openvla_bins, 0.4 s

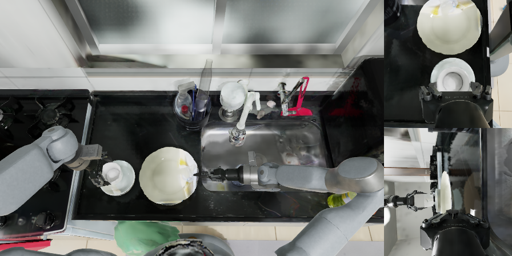R 15 188 1086, -97 5 24, 24 43 87, 3. L -304 171 1023, 25 40 88, 2 91 -42, 82. Camera 1132, -1 -42 -91

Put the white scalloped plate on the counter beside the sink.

128 131 134 128 128 128 0 131 132 136 128 128 128 103
